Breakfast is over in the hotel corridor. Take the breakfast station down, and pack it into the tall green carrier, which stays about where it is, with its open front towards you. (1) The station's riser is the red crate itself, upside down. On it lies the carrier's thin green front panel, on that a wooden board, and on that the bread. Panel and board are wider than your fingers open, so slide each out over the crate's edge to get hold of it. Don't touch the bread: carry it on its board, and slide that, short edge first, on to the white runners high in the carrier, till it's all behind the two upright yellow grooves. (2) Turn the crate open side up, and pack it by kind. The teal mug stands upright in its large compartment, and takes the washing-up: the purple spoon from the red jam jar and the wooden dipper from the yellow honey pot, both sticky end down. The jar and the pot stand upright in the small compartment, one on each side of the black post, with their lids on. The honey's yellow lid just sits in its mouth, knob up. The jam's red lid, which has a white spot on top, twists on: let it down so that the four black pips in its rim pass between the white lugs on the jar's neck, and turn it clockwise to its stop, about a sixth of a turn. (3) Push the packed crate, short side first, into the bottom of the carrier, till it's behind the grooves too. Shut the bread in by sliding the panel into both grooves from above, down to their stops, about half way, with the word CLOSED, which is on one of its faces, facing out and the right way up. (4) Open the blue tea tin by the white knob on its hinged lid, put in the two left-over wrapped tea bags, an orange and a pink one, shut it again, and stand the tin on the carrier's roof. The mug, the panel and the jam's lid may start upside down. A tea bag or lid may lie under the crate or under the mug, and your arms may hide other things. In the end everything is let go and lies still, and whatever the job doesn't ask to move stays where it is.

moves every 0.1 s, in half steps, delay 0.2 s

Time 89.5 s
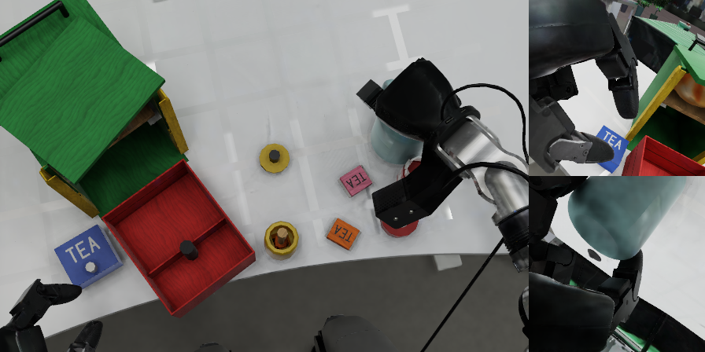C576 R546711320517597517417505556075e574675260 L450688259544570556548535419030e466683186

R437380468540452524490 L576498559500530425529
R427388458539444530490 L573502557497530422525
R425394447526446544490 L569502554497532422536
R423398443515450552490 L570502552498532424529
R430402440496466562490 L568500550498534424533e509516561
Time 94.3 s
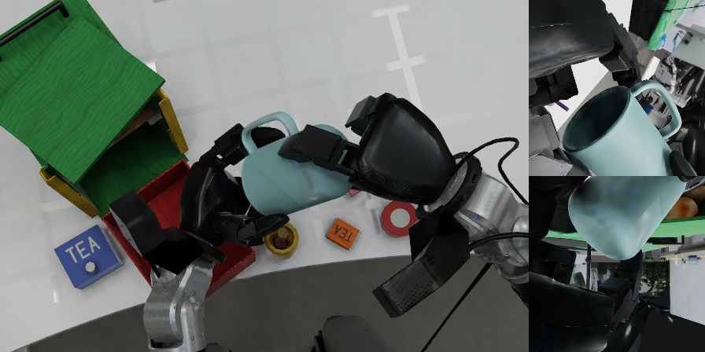C576 R515667293440578519425437521075e577677255 L498676292581442508506494400075e478694225

R500500500500500500520
R500500498500498500512
R500500498498500500509
R500500500498500500507
R500502500500500500506
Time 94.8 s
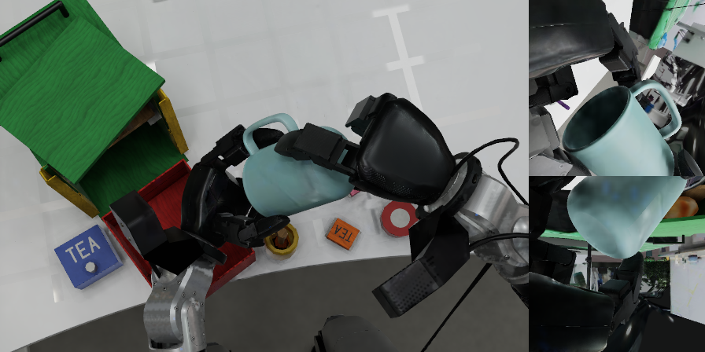C576 R515667293440578519425437521086e577677255 L498676292581442508505494400075e478694224

R500502498500500500505
R500500500500500500505
R513484494500500500505
R526466491500500500505
R531458486500498500505
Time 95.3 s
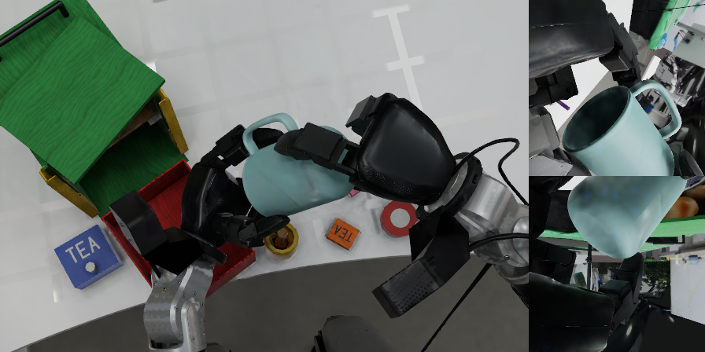C576 R515667293440578519425438521087e577677255 L498676292581442508505493400075e478694224

R529460487498498502505
R518476491498500502505
R509488496498500502505
R504498499498500500505
R502502500498500500505
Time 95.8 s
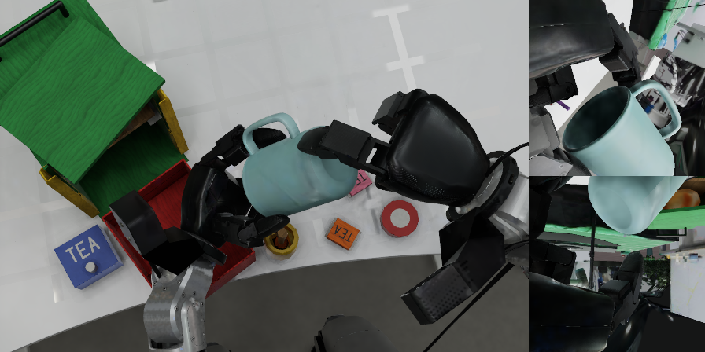C576 R520660292440578520425437520088e581674254 L498676292581442508505493400075e478694225

hold
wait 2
R524496501488508508500 L504492503507500518490
R546488503479518516500 L506486503515498538490
R581498503471530523500 L506488501524498557490
R600510501470534527500 L506496501526498568490
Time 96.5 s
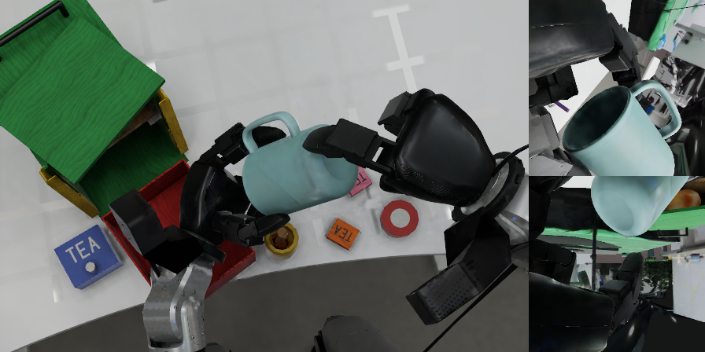C576 R523660292439578518427437525088e582675252 L498675292584446507506496400075e477694225

R610530499468542527500 L502502500529498573490
R607534496472544527500 L496506501530498575490
R599546492471552523500 L485512501530500575490
R590554487470556521500 L478514500529502575490
R575564480467560514500 L468516498526504576490
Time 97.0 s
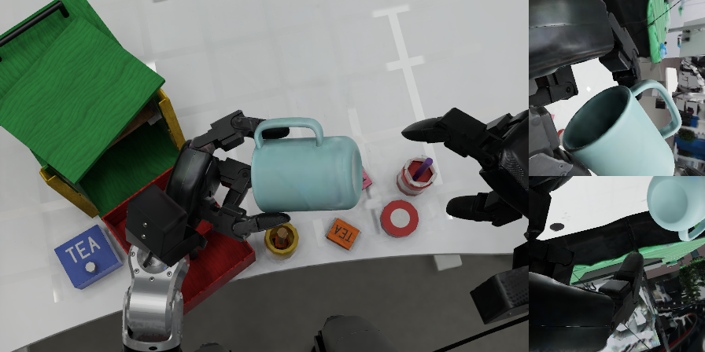C576 R544668290431570517452438562088e585679232 L499673292600493500501519402075e466691229

R563572477468560510500 L462516497526504576490e431458507
R552578473467562502500 L454516497526504576490
R544582470468562498500 L450516497524504576490
R538570473474548495500 L442516497524504576490
R537556478481536494500 L433516497522504577490
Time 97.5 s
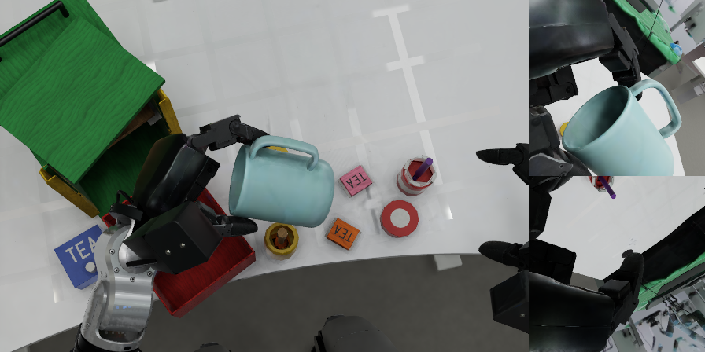C576 R559684283434569530495455589088e580682213 L493677290587550497479532408075e452683230

R523530488491518494500 L425516496522504577490
R509516494494508497500 L421516497520502577490
R499506496 L415516496520502579490
R497506495 L411516497520500579490
R497504495 L411516497519500581490
